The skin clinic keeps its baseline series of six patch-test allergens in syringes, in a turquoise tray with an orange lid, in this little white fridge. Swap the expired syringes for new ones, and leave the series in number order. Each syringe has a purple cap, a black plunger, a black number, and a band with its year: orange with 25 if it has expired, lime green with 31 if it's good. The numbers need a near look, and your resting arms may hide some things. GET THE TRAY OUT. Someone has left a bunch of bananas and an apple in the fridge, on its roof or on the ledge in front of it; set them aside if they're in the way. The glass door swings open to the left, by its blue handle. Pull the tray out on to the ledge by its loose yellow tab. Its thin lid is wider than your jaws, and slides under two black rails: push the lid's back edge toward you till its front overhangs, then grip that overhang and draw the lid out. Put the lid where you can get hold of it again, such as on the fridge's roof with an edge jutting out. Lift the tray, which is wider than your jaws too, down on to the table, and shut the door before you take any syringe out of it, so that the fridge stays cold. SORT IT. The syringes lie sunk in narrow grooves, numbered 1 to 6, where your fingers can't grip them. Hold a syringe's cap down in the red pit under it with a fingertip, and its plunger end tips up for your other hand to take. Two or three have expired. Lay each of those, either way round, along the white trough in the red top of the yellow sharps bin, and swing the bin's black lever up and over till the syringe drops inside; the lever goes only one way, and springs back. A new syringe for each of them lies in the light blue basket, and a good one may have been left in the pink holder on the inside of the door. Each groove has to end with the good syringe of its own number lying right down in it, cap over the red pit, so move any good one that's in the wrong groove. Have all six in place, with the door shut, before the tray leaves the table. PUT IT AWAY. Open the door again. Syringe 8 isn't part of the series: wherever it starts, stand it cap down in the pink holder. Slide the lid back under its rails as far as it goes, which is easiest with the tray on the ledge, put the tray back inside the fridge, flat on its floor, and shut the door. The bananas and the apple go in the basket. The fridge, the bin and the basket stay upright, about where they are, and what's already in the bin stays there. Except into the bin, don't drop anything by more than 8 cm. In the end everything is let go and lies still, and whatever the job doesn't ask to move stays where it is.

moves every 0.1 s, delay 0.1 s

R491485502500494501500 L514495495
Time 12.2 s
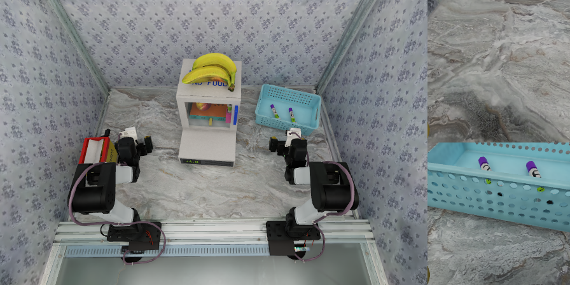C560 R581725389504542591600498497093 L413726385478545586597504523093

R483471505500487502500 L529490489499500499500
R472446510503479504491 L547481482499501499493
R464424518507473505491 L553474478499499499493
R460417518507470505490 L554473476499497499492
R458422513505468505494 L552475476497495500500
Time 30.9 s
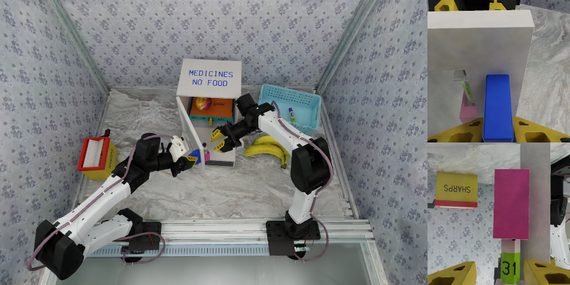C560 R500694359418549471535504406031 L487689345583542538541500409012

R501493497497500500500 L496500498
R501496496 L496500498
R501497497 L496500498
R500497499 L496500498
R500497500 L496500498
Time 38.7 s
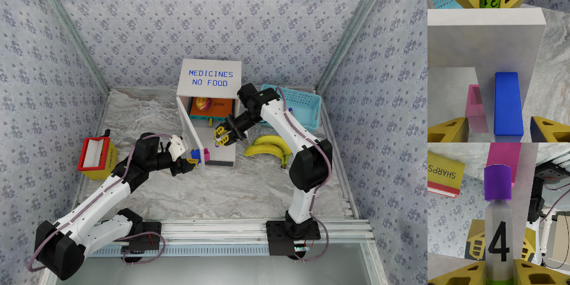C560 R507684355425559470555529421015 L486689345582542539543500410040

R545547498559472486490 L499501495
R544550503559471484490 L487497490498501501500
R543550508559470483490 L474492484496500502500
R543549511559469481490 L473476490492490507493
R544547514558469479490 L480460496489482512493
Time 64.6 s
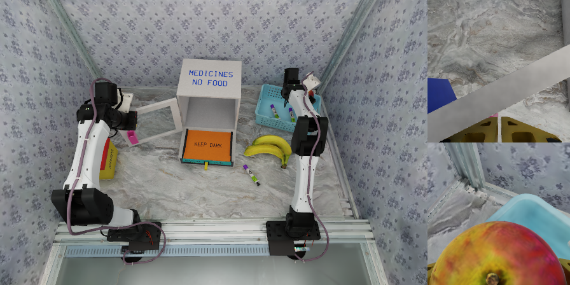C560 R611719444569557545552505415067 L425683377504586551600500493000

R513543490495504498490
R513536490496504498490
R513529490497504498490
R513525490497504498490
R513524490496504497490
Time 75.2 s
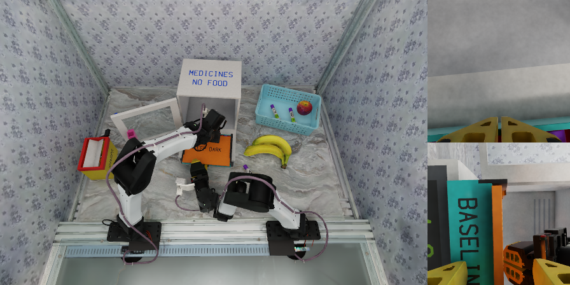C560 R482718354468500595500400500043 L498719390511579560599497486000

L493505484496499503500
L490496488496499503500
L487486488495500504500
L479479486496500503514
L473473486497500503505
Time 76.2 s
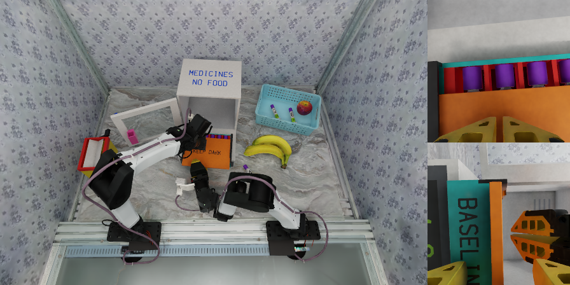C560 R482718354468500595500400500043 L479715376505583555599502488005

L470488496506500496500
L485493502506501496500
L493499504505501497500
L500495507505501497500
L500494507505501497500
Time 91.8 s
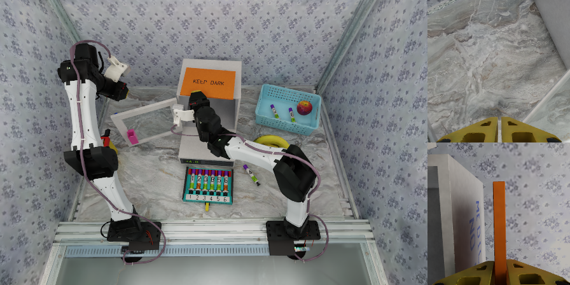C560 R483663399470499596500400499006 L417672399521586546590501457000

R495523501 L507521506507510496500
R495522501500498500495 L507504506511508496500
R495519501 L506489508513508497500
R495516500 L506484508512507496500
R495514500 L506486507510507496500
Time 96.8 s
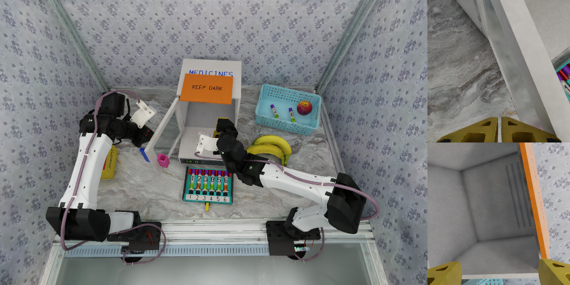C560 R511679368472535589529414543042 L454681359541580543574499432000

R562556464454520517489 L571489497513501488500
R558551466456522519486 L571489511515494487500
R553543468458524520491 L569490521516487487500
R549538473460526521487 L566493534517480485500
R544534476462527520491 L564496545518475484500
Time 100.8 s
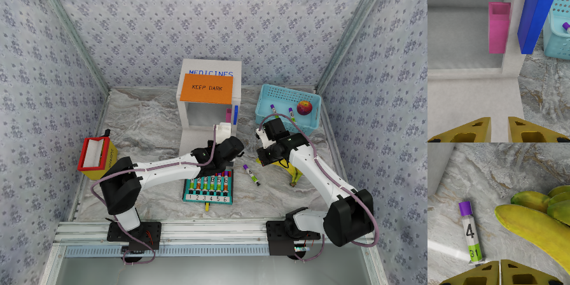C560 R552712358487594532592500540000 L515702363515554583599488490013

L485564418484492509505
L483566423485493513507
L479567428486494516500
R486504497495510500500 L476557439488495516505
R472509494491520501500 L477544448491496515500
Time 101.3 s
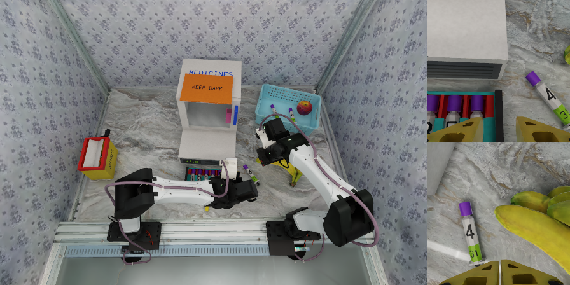C560 R552712358486594532593500538000 L520720338512565575599487495021

R452516489485527499500 L478532460493497514500
R443523483480530496500 L479525467494499513500
R443525482479530494500 L477518478495500513500
R446524483480528493500 L475513485496501514500
R457525485483523492500 L475512488497501514500
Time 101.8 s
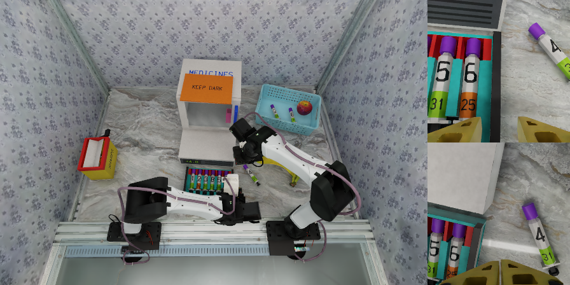C560 R525717355489598518599508513000 L521726329511567573599487498022

R465529484485518491500 L475512489497502515500
R482535484488513491500 L476511489497502515500
R493538485490509492500 L476511489497502515500
R502535487492505493500 L477511490497502515500
R504533488494503494500 L479510493497501513500
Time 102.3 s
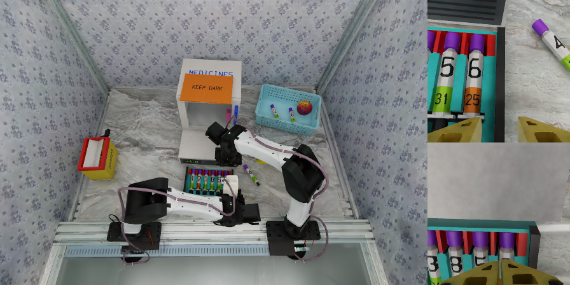C560 R514725354495599509600505497000 L520727328509568573599490498022

R506528487494501494500 L481508496498501511500
R507525486494500494500 L485505498498500508500
R507521486494500494500 L489503499499500506500
R507520486494500494500 L492502499500500504500
R508519485494500493500 L495501500
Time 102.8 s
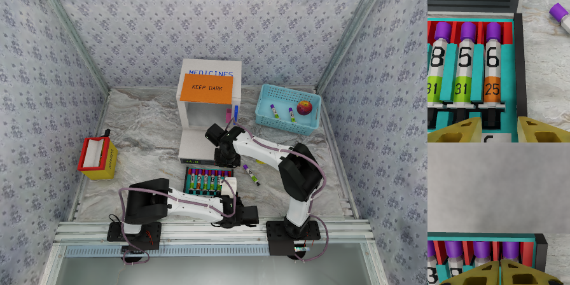C560 R514727354494599510600506496000 L516729326503570571600498497022

R508519485494499493500 L498501500
R507516487494499494500
R505510491496499496500
R504504495498500497500
R503500496
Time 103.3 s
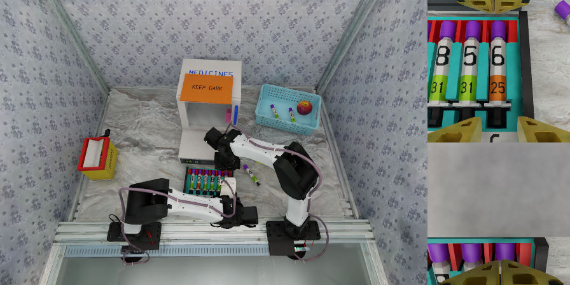C560 R515732352499600506600502496000 L515729326502571571600500497022

R503500496
R503500497
R503500498
R502500499
hold
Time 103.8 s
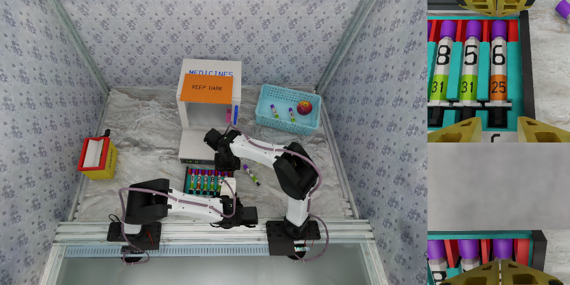C560 R515732351500600505600500496000 L515729326502571571600500497022

hold
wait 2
R500504500 L501504500
R499508500 L501509499500500498500
R500511499 L500513498500500499500
R498511500 L501514497
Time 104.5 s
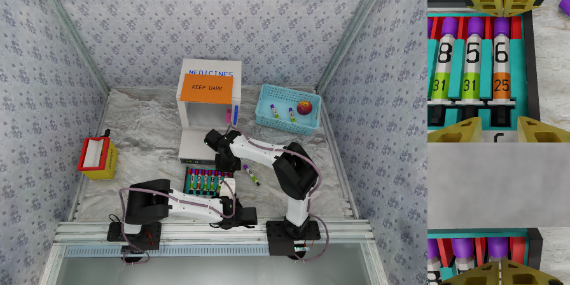C560 R517733350502600503600498496000 L514732326501571571600501497022

R496507502 L504509498
R494503505503500503500 L505504499
R493501506503500503500 L507501503500501497500
R494501505503500503500 L508502505500501497500
R494503506503500503500 L507503507
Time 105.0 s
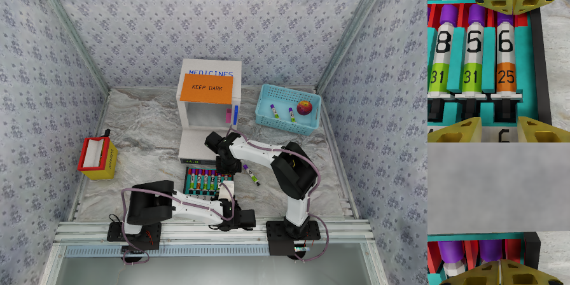C560 R517735349502600503600498496000 L514734325502571571600500497022

R493506506503500503500 L505504508
R494507505502500503500 L504505509
R495508504 L503505511
R496509503 L503504510
R496508503 L503503508
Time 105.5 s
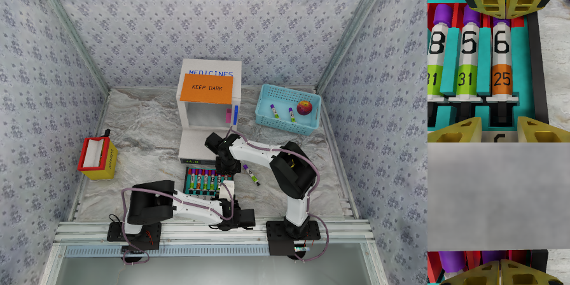C560 R517737349501600504600499496000 L514735326503570571600499496022

R496506504 L503503506
R496504504 L503503505
R496502503 L503503505
R496502503 L503503505
R497502503 L502503505
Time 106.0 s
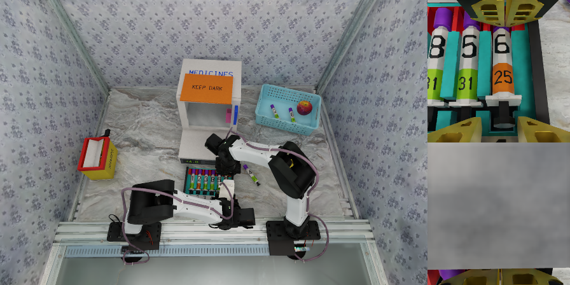C560 R516739350500600505600500496000 L515735328503570572600500496022

R497501502 L502504502
R498501502 L501504499
L501503499
L501503499
L501503499
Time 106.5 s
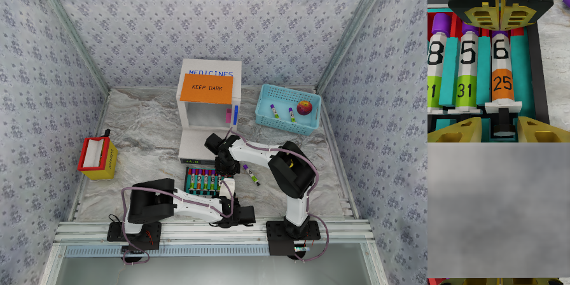C560 R516739350499600506600501496000 L515735328503570572600500496022

L501503499
L501503498499499500494
L501503498499499500494
L500503498498499500480
L500503498498499500483
L500502498499499500488
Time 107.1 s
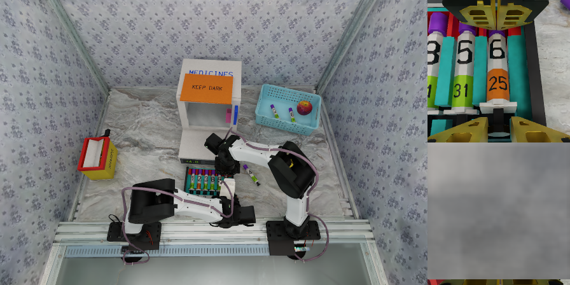C560 R515739350499600506600501496000 L515735328504569572600499496013

L500502498498499500488
L500502498498499500488
L500502499
L500502499
R502487499499500498500 L500502499
R504474499 L500502499
R509458499498499497514 L500502499
R511443501499499497505 L500502499
R521425504503497499500 L498491498498499501490
R533412506506496500500 L496480498498499502490
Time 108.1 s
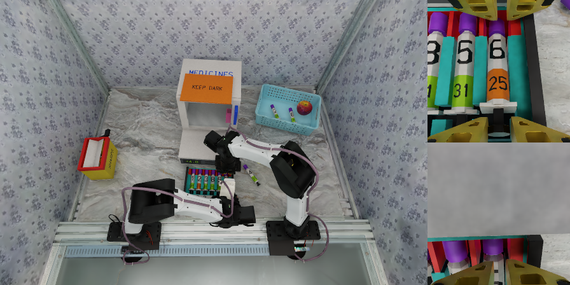C560 R517731350503600502600497497000 L515735328504569572600499496013

R542406508508495500507 L493464498498499503490
R545407511510493500507 L491449498499500504490
R550421517510492498507 L474434498501499502490
R554433522510491497505 L457423499503498500490
R560446529510491496505 L438421498504497501490
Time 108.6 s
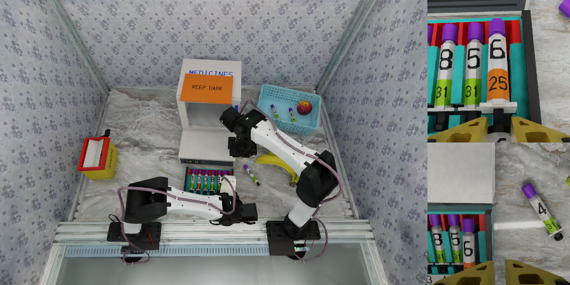C560 R531703358498599510600502499008 L512723327502572569600501496013

R562452534511490496500 L426427498504496503490
R563460541513490496500 L419436498504496505490
R562464546514490497500 L417439499505496505490
R562471552515490497505 L416444501506497504490
R561477558515491497505 L416449504506496503490
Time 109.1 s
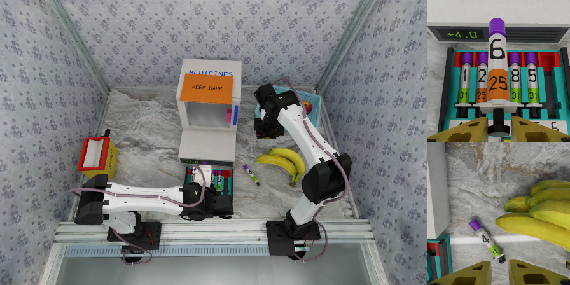C560 R556694374500598518600500502013 L489700325502572569600499498013

R557487562514491497505 L415458508507497504490
R553491566514492498500 L415465512507497504490
R548495567516492498505 L411475515507501507490
R545497568517492499500 L410482517507504510490
R541503568518492499500 L412489519507506510490
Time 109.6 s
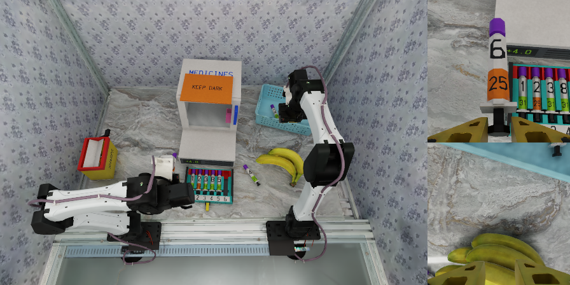C560 R579699396502597524600497504020 L459689329501570571600496503013

R538508569519493499500 L417494520507508509490
R533518569519493498505 L427499517505509506490
R520506553517494498505 L460494512506514504490
R519509554517494498500 L474493516506520502490
R511495541516495499500 L489487517511524501490
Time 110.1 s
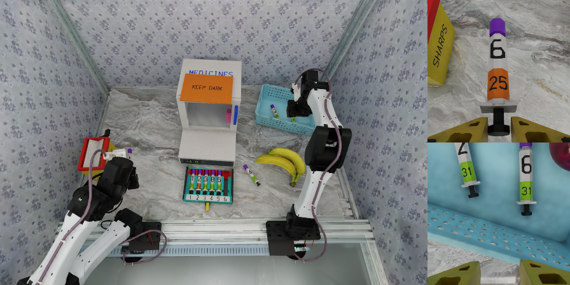C560 R591713413501595532600496507025 L423693332485573567598502520013

R515506544515496499500 L477483523515525503490
R519516546513497499500 L470481530517529506490
R519521546513497499500 L448482533517521507490
R519521544512497499500 L441483537516520508490
R515507539513497498505 L443480536517517510490
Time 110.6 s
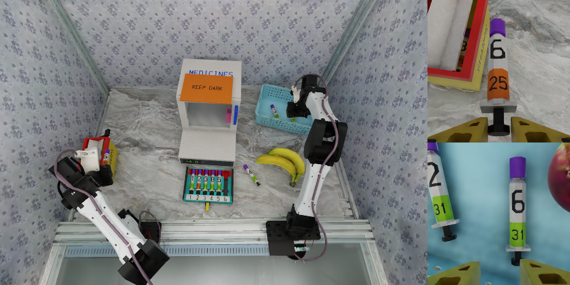C560 R596729423500594535600497509025 L399698336490574567598494521013

R512495537513497498505 L441475533516512512490
R509484533513497498500 L451478528515509513490
R507478528512498498500 L462483524514507513490
R506477522511498499500 L481490519512506511490
R505477520510499499500 L492494515510505509490
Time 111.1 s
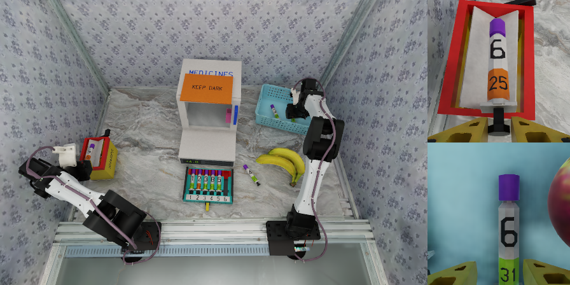C560 R597734427500593538599496510030 L380702343493570571599494515013

R505477519510499499500 L499493511508505507490
R506477519509499499500 L502489509507504506490
R505480516508499499500 L502485509507504506490
R503486511506499499500 L503485509507504505490
R501495504 L504485508507504505490
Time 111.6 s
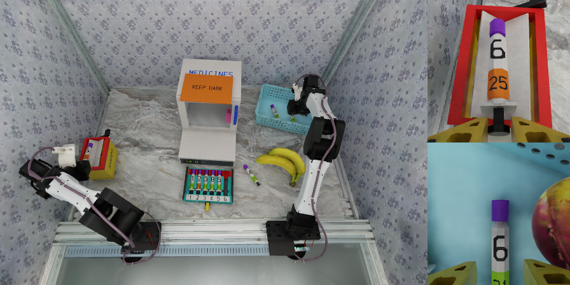C560 R599729432501589545599494510030 L379703344492568573599497514013

R499498500 L504486508506504504490
R499499499 L504487506506504504490
R499499499 L503489504504503503490
R499499498 L503492503503502503490
L501496501
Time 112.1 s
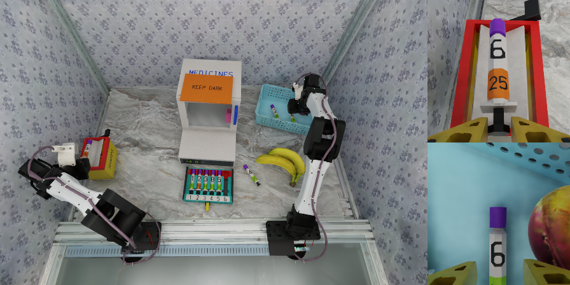C560 R599729433500589545599494511030 L380700345491564576599499512013

hold
hold
hold
hold
hold
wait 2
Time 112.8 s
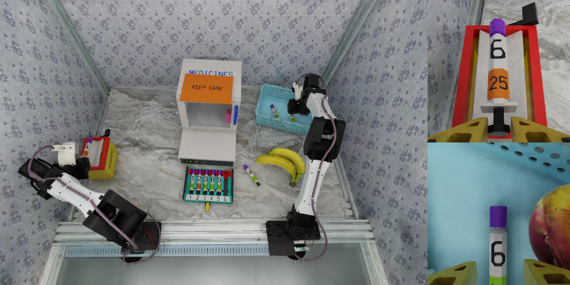C560 R599729432500589545599494511030 L380700345491564577599500511013

R500497500
R500497501
R500497501
R499497501
R500497500
R500497501
R500497500
R500497500
R501506501500501505500
R501515502500501511500
R502520502500502511500
R504525501500502509500
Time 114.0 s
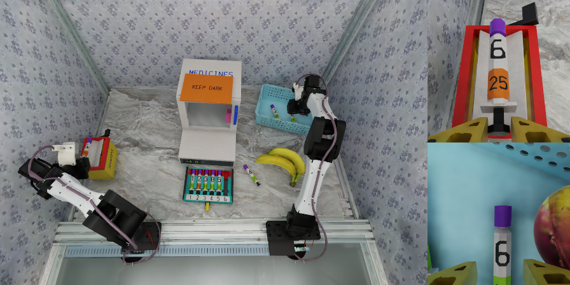C560 R599729433495588547599500511030 L380700345491564577599500511013

R502529499498502506500
R499533496497502505500
R498532496496502504500
R499532495496502503500
R500529496496502503500
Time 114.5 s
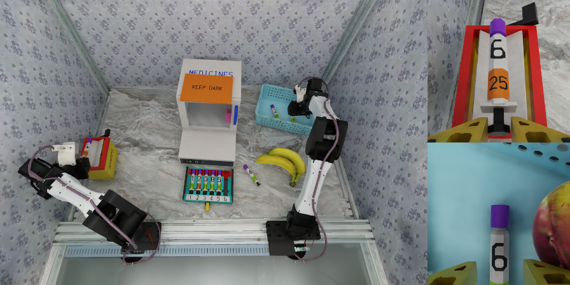C560 R599732432493588547599502511030 L380700345491564577599500511013

R499530495496502503500
R499527496496502503500
R500525496496502503500
R500523497496502503500
R500523497496503503500
